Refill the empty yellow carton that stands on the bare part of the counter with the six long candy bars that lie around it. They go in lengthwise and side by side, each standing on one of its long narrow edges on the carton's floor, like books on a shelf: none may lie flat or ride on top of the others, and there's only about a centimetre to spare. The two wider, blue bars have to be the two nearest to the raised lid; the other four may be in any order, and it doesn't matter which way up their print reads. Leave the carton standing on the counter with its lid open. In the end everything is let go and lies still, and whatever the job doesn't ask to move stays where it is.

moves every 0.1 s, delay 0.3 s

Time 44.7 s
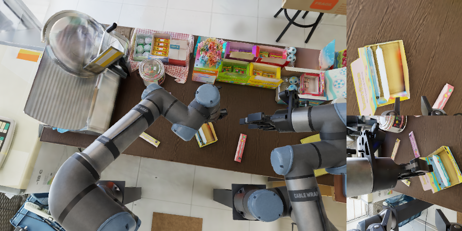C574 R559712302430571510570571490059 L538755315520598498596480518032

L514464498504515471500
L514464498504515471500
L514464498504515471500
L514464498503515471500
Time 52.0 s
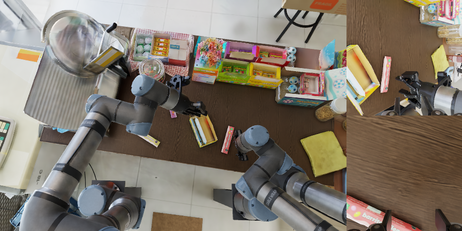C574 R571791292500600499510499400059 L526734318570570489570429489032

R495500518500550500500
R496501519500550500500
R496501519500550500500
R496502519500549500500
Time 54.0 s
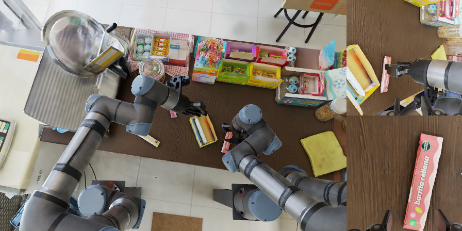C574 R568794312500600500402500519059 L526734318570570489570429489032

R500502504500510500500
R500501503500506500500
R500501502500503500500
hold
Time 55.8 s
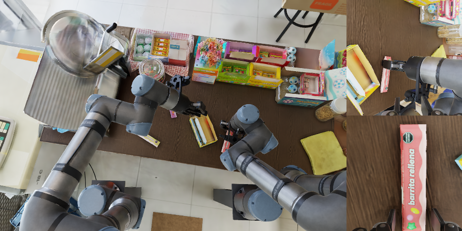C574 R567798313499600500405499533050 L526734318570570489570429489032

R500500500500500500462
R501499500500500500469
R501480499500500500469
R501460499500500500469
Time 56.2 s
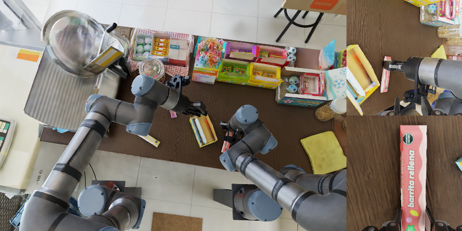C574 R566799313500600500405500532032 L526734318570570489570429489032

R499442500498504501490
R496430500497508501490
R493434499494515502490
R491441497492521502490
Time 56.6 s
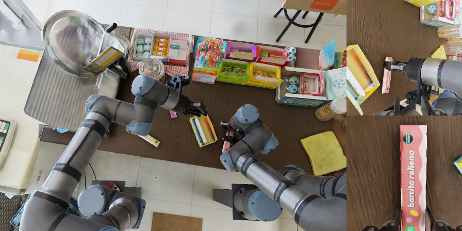C574 R566794313500600500405500532032 L526734318570570489570429489032

R490453496490526503490
R489463496489529503490
R488471496488530503490
R487477497488531503490
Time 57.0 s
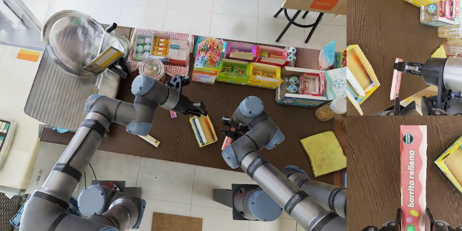C574 R565779312499600495410501544032 L526734318570570489570429489032

R487481497487531503490
R487484497487532503490
R487485497487532503490
R486485497487532503490
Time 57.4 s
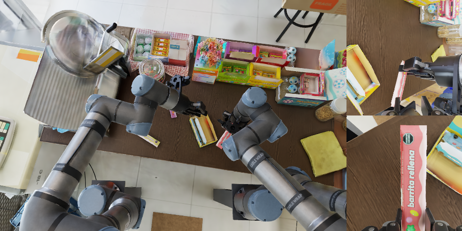C574 R562772311494599486424504564032 L526734318570570489570429489032

R486485498488531503490
R486485498488531503490
R486485498488531503490
R487485498488531504490
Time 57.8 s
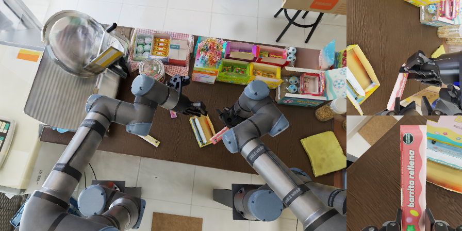C574 R559769310487597479440510580032 L526734318570570489570429489032

R487485498487532504490
R487486498487532504490
R486486498487532503490
R486486498487531503490
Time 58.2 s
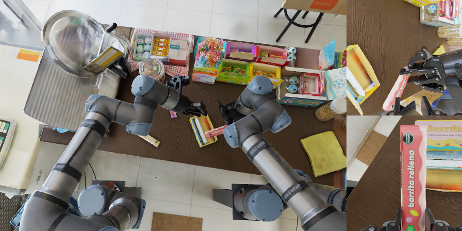C574 R555766310479594473462517591032 L526734318570570489570429489032

R486485498487531503490
R486485498487531503490
R486485498488531503490
R486485498488532503490
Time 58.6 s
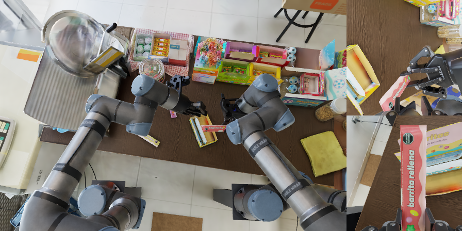C574 R552763309469590470486527595032 L526734318570570489570429489032

R487485498488532503490
R487485498488532503490
R487485498488531504490
R487485498487531504490
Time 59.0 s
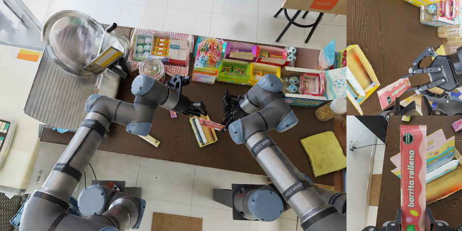C574 R548760308459586471510536593032 L526734318570570489570429489032

R487485498487531504490
R487485498487531504490
R487486498487531503490
R487486499488531503490
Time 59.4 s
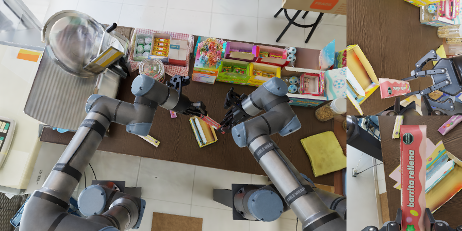C574 R545756308449582474532546583032 L526734318570570489570429489032

R487486499488531503490
R487485498488531503490
R486485498488531504490
R490485499486525506490
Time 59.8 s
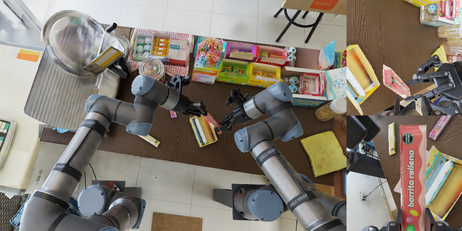C574 R542753307441578480551555566032 L526734318570570489570429489032

R493488499489517505490
R496492500492510504490
R499495500496505502490
R500497501498503501490
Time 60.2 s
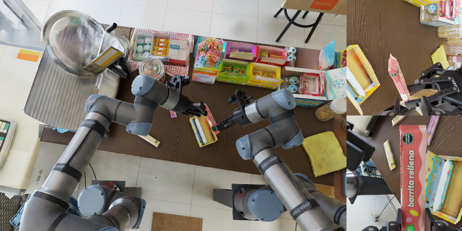C574 R539750307435575487563563546032 L526734318570570489570429489032

R500498501
hold
hold
hold
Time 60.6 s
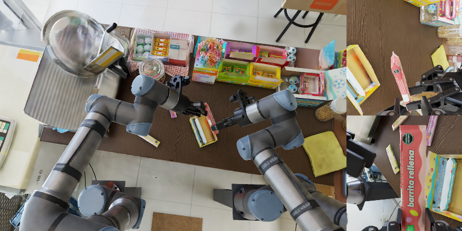C574 R538749307432573487564566539032 L526734318570570489570429489032

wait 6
L501503498502494500500
L503505496505487500500
L504507494507481500500
L505507492508477499500
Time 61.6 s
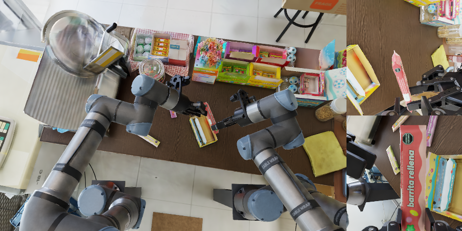C574 R538748307432572487564567538032 L526734318570570490570429490032

L505507491509474499500
L505507491509473498500
L505507491510473498500
L505507491510473498500
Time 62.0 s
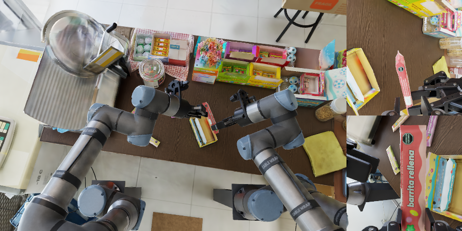C574 R538748307432572488564567538032 L527736317570571505571430497032

L504506493508479498500
L505505496506485499500
L505506498504490499500
L506507500502493499500
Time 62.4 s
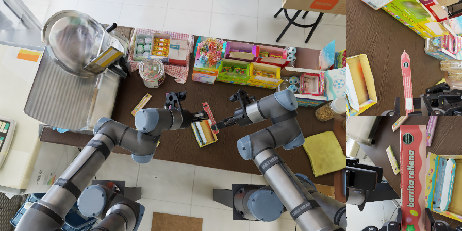C574 R538748307432572488564567538032 L528738315568569524570429506032

L506508501501495500500
L506507501501496500500
L506507501501497500500
L506506501501497500500
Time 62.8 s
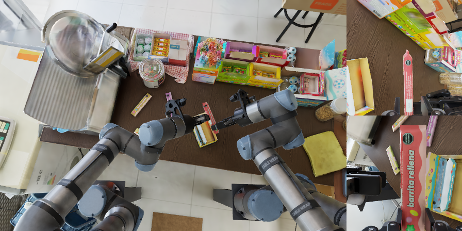C574 R538748307432572487564567539032 L529739314566568534569428510032

L505506501
L505506501501498500500
L504505501
L504504501
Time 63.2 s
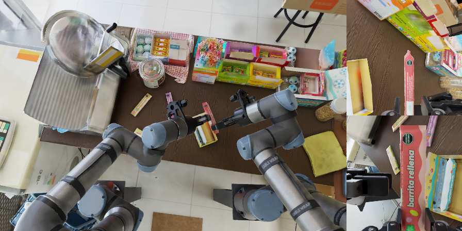C574 R538748307432572487564567539032 L531740315565567536568428512032

L503504501
L503504501
L503503501
L503503501
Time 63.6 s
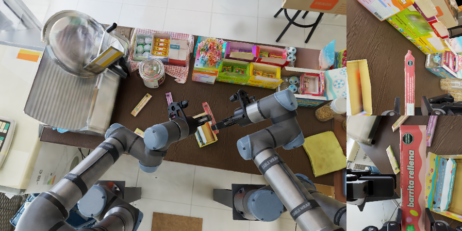C574 R538748307432572487564567538032 L532741315564567538568428512032

L503503501
L504503501
L504502502
L504502502
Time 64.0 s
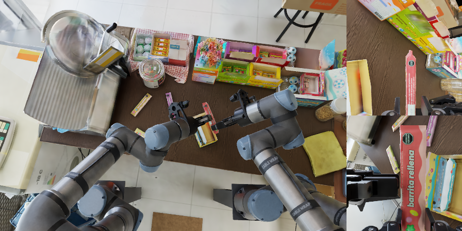C574 R538748307432572487564567538032 L532742315564567538568428512032

L504502502
L504502502
L503502501
L502501501
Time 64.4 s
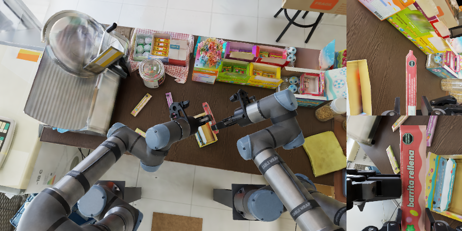C574 R538748307432572487564567538032 L533743316564567538568428512032

hold
hold
hold
L501500500500500500468
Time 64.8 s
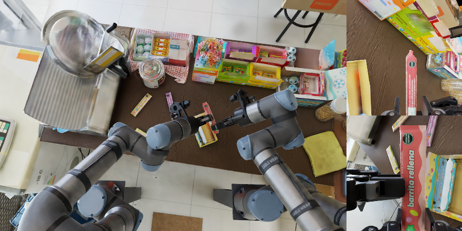C574 R538748307432572487564567538032 L533744316564567538568428512032

L501500500500500500468
L501500500500500500468
hold
L500500500500500500483
L500500500500500500488
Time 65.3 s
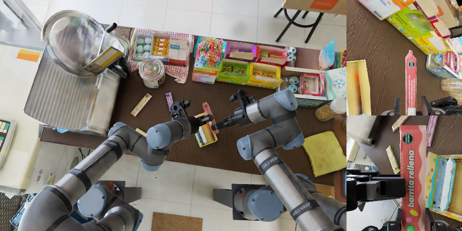C574 R538748307432572487564567538032 L534744316564567538568428512024

L500500500500500500488
L500500500500500500488
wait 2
R500499500500500500521
R501499500500500500521
R501498500500500500521
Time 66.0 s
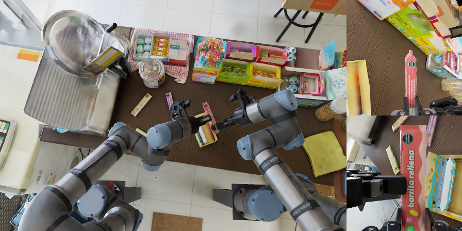C574 R538748307432572487564567538032 L534744316564567538568428512012

R501498500500500500521
R507490502500500500519
R513482503
R524468505
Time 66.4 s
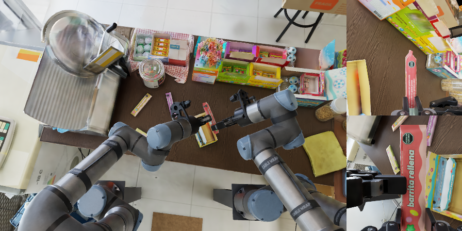C574 R538748307432572487564567538041 L534744316564567538568428512012

R534456507
R542445508
R547439509
R550435509
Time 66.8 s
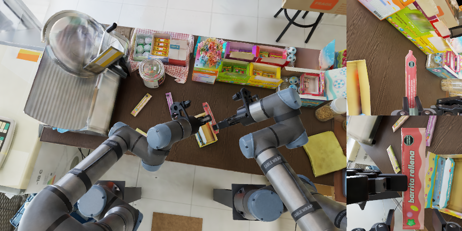C574 R541745308432573487564567538052 L534744316564567538568428512012

R551433509
R551432509501500501480
R552432509501500501480
R539449506500500501480
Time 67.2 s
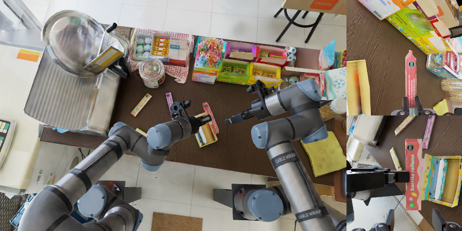C574 R553729310432573487564567538052 L534744316564567538568428512012

R527465504
R516480502500500500490
R508490501
R504495501
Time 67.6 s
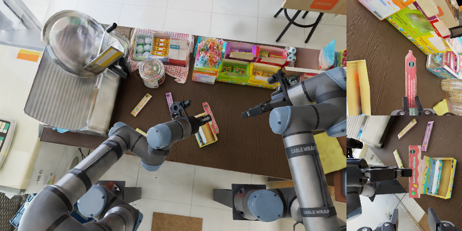C574 R563716312432572487564567538037 L534744316564567538568428512012

R502498501
hold
hold
hold
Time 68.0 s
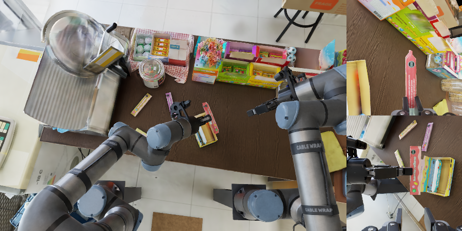C574 R566712312432572487564567538032 L534744316564567538568428512012

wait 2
R503498500500499492500
R506496501500498484500
R509493501501497477500
R511491501501496472500
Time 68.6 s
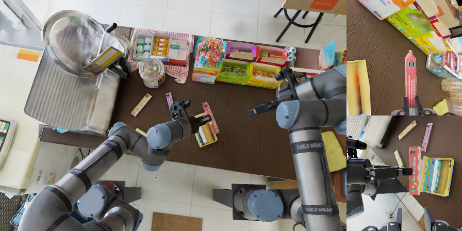C574 R566712312432572487564567539032 L534744316564567538568428512012

R509492501514478481500
R506494501524459491500
R503496500533441500500
R501497500538429507500
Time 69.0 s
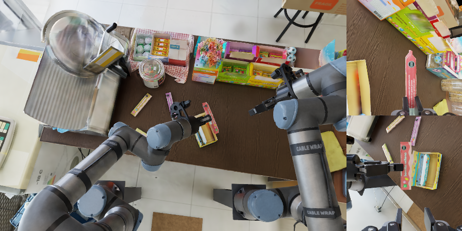C574 R568711313445583486573555541032 L534744316564567538568428512012

R500498499541422510500
R500499499542419512500
R500499499543417513500
R500499499544415513500
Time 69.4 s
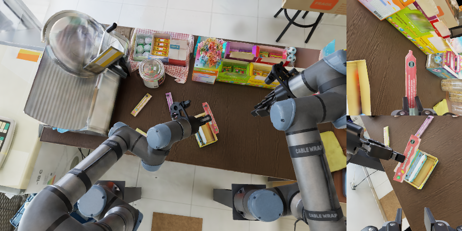C574 R569710313454588486549538578032 L534744316564567538568428512012

R500499499545413514500
R500499499546411514500
R499499500547409515500
R499500500548407515500
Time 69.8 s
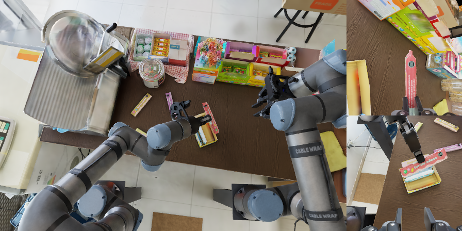C574 R570710313455588486488510599032 L534744316564567538568428512012

R499500500549405515500
R499500500550403515500
R499500499551401516500
R499500499552399516500
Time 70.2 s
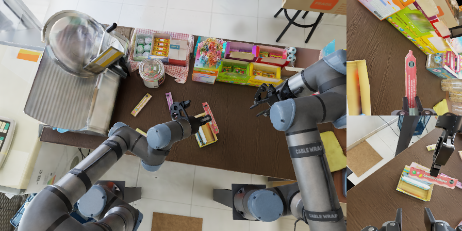C574 R570710313455588486433477571032 L534744316564567538568428512012

R499500499552397516500
R499500499554395517500
R499500499555393517500
R499500499556391517500
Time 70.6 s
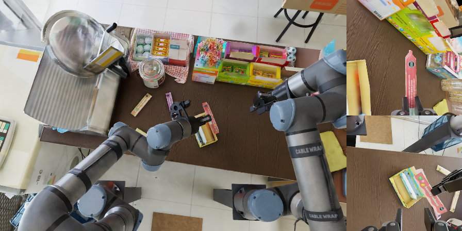C574 R570710313455588486411455507032 L534744316564567538568428512012

R499500499557389518500
R499500499558387518500
R499500499559385518500
R499500499560383518500
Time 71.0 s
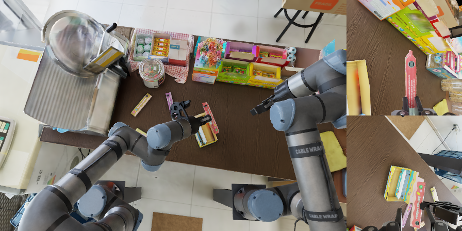C574 R570710313455588486432456441032 L534744316564567538568428512012

R499500499561381519500
R499500499562379519500
R499500499553397516500
R499500499543415513500
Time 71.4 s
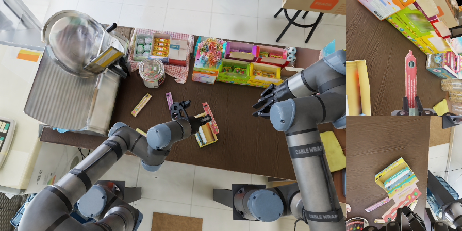C574 R569710313455588486487478403032 L534744316564567538568428512012

R499500499534433511500
R500500499525451508500
R500500499516468505500
R500500499508483503500 L500502501499499500490
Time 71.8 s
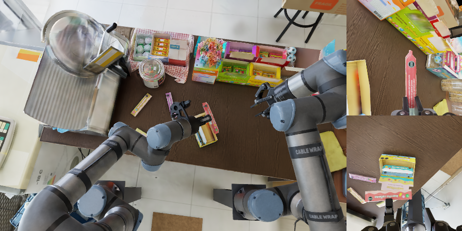C574 R569710313455588486554515417032 L534744316564567538568428512012

R500500499504492501500 L502506503497499503490
R500500499502496501500 L505514507494498506490
L507523510490498510490
L510532512486497515490
